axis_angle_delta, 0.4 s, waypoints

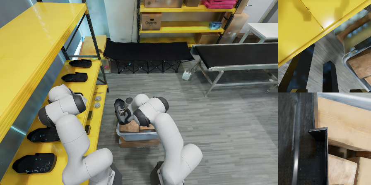R 536 60 -1, 14 4 -99, 27 -96 0, 2. L 495 497 132, -33 -44 -84, 80 -60 0, 42. Camera -124 2 1157, 63 -3 -78, -3 -100 2

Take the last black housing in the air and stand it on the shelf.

right position: -1.6 4.9 8.2; rotation: -0.01 0.02 1.00 13.6; gripper: 0.0
left position: -0.4 -11.3 3.0; rotation: 0.01 -0.06 -1.00 7.7; gripper: 4.2
